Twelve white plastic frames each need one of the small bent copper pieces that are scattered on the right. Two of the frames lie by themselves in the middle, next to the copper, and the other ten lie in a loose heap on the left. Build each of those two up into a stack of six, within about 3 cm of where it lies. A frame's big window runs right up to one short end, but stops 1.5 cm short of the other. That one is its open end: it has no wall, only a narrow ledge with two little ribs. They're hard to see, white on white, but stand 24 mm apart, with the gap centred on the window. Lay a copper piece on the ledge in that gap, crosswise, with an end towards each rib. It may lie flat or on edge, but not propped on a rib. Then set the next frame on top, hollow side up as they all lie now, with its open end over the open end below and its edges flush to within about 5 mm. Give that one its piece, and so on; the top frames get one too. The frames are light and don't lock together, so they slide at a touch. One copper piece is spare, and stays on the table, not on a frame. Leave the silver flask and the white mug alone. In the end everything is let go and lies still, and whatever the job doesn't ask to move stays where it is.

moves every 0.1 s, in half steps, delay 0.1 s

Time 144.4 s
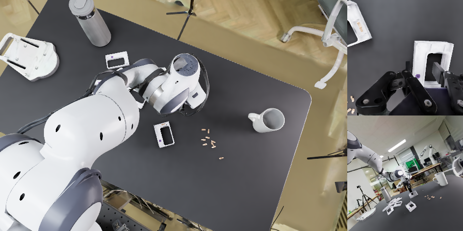C579 R510734314500600500509500600045e446600240

R500492498
R500484498
R505470491500500500475
R510454483500500500475
R527454458500498500478
R539456432498496500488
R545466413
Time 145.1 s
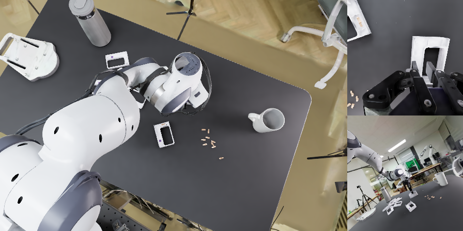C579 R514730313501600502508498600019e447599239

R545474401496494503500
R545480399496494503500
R543482399496494503500
R543490401498494502500
R541496403498494500500
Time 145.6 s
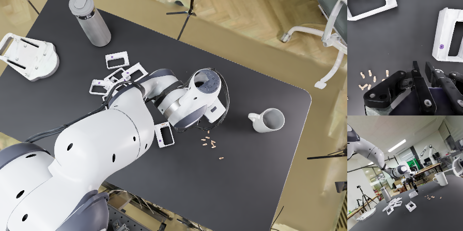C579 R524729299500600501506499600019e451597234

R540500410498494500500
R525498432
R515508449500496500500
R507518463
R504526469502496498500
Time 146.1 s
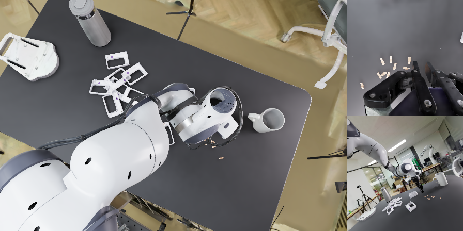C579 R532731286499600500502501600019e456597231

R503530475
R501528480
R500526486
R499522492
R497520494
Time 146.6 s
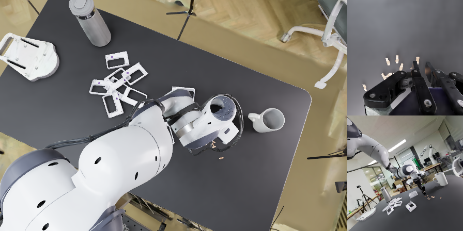C579 R534736283500600499501501600019e458598231

R497520496502498500500
R497518496
R499516496
R500512498
R500506498
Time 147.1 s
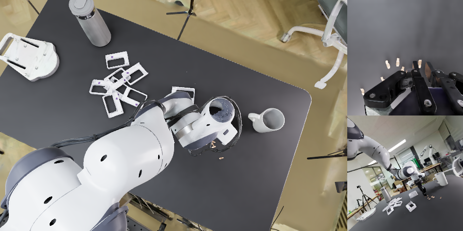C579 R533740282500600499500501600019e458599232

hold
hold
hold
R500500500502498500500
R500502498502494500500
hold
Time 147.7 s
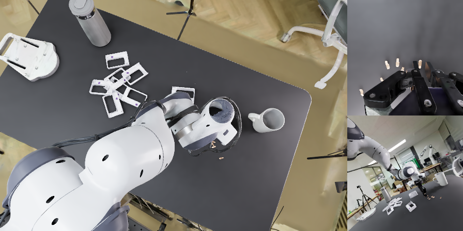C579 R533740283500600500499500600019e459600232

R497504496
R497504496
R496504499
R496504499
R498504498
R497504496
R497506496
R497506496
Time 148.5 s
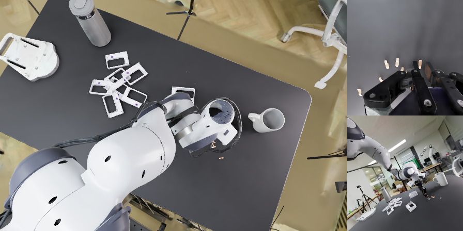C579 R533741283500600500497500600019e459600232

R498504498
R498504498
R498504498
hold
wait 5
R498502498500500500480
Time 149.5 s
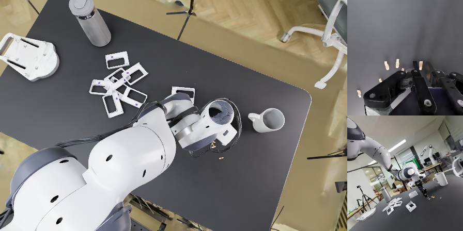C579 R533742283500600500497500600019e460601232

R498502498500500500480
R498502498500500500483
R497502496498500500493
hold
R499502496500500500495
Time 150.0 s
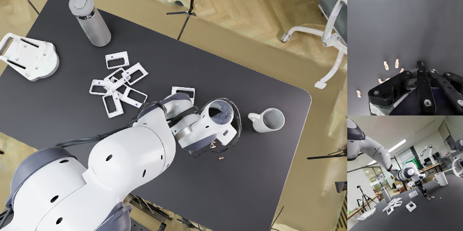C579 R533742283500600501497499600004e459600232

R499502496500500500495
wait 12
R499494496
R499486496
R499466496498490500495
R499448496498480500495
R496426501498466500495
R490410501498456502495
R476412513498448502495
R463420525498446502495
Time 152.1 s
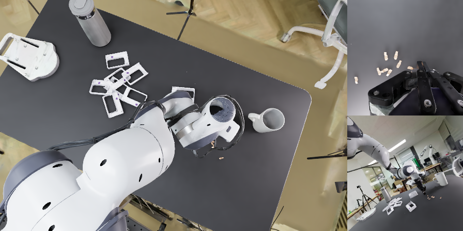C579 R534734285501600502478499597004e458597230

R451440537496444503495
R445460544496444501495
R444472548496444501495
R446480548496446501495
R450482547494446501495
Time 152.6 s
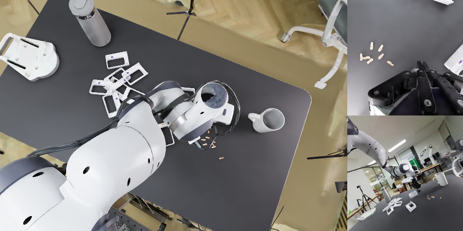C579 R525729294500600503446498584004e455594228

R452480549494446499495
R457480552494444499495
R457480556496444499495
R460480558496444499495
R462484558495444497495
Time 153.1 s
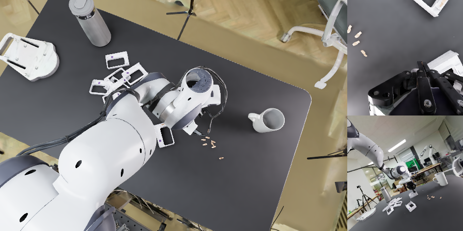C579 R515728304499600503421497561004e454594230

R462486560494444497495
R462490562494444497495
R464494563494446497495
R468498561495448497495
R480498545495462497495
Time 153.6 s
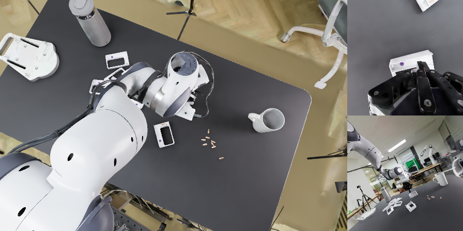C579 R505727315498600503405498531004e453595232

R485500540494466497495
R490502534494470497495
R492502533494472497495
R496500527495478497495
R501506520495486497495
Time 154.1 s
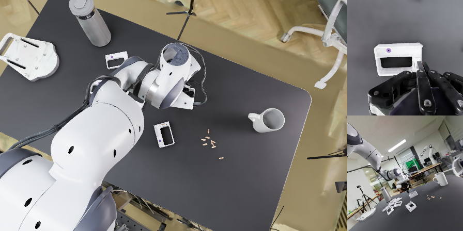C579 R501728320498600502401498515004e453597234

R506510513494492497495
R509508509494496497495
R509508509495496497495
R509508509495496497495
R509506509495498495495
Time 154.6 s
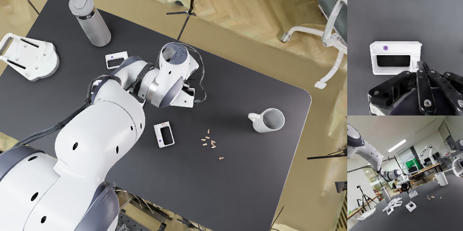C579 R500731321497600502401497511004e453599235

R512504511495498495495
R512504511497498494495
R512502513497498494495
R512502513497498494495
R512500513497498494495
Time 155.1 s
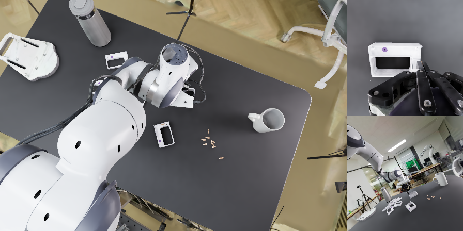C579 R500732321497600501401497511004e454600235

R512500513497498494495
R512498513497498494495
R512496513497498494495
R512496513497498494495
R512496513497498494495
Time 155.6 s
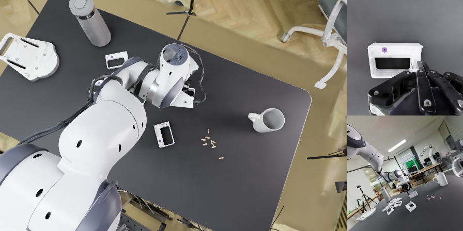C579 R501732321497600501401497510004e454600236

R509496509
R507498505
R504500499
R503500495
R501500496
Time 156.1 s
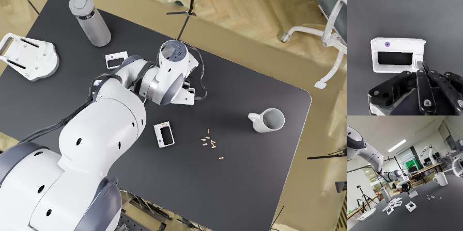C579 R502732323499600500400499509004e454601237

R501498496
hold
hold
R498498498500500500514
R498498498500500500508
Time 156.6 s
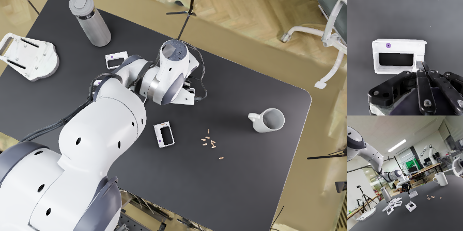C579 R502732322499600500401499510005e453601237

R498498498500500500508
hold
hold
hold
hold
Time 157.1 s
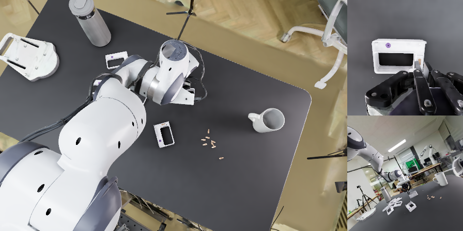C579 R502732322499600500401499510013e453601237

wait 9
R498492498
R498484498
R492468497502490502530
R485456494502482502530
R466458489503466504527
R447466485503454504518
R435480481505446505510
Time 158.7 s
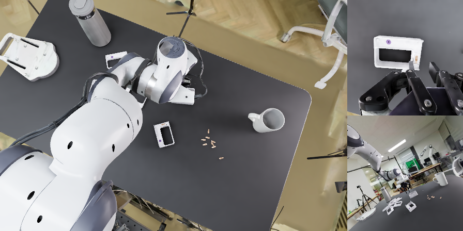C579 R499726322500600500400500499042e452597235

R430488477505444505500
R432494477507442505500
R436496478509442505500
R437496480511442505500
R439496480513442504500
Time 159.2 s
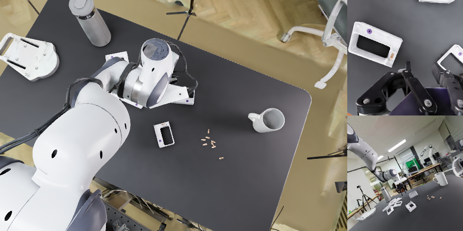C579 R486726318496600499406496466043e449592231

R439494482513442504500
R439494482513442504500
R439492484512442502500
R437492484514442502500
R437492484514442502500
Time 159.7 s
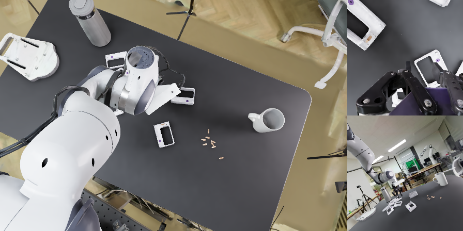C579 R473726315493600501423496436043e448588227

R442492486514446502500
R460492489512458500500
R469494492512464500500
R475496495510468501500
R478496499510470501500
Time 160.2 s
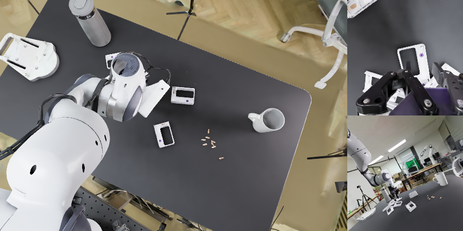C579 R464726312491600503442497418043e446585224

R480496501510474501500
R486494504510478501500
R489498506510480501500
R493502507510480501500
R493506507510480501500
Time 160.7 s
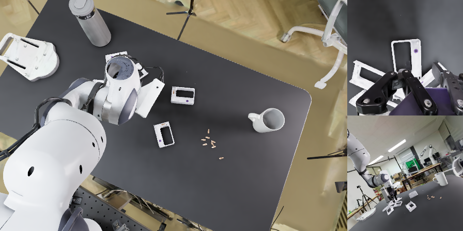C579 R460727310491600503453498412043e446585223

R493506509510482501500
R497504510510486501500
R500502512510490501500
R502500514508494501500
R504498516508494501500
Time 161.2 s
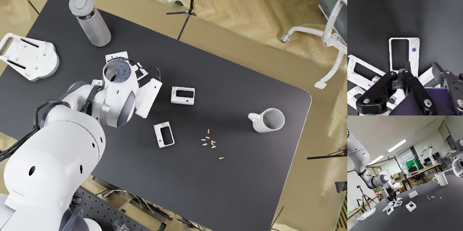C579 R458728310491600503458499409043e446585223

R504496516508496501500
R504496516508496501500
R504498512506496501500
R503500508
R501502506
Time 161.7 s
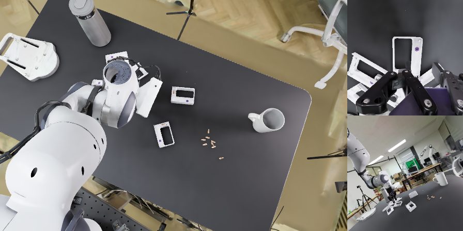C579 R459727311491599506460502408043e446585223

R499504504
R496504503
R496504503
R498504502
hold
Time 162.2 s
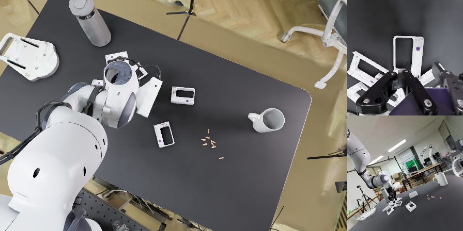C579 R459728311490599507461502408043e447585223

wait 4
R501514504
R499530504
R499530504
R499536504
R501536506
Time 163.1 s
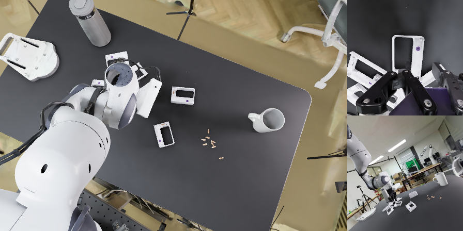C579 R458731311489599507461502408043e448587224

R503528506
R503526506
R503522506
R503516506
R503514506
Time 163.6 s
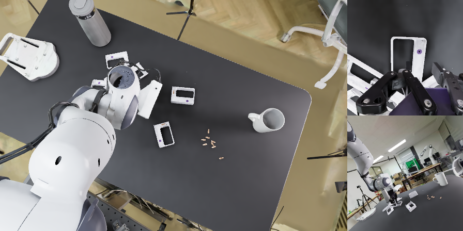C579 R458736312489599507462502408043e450589226

R503514504
R503514504
R503514504
R503514504
R503514504
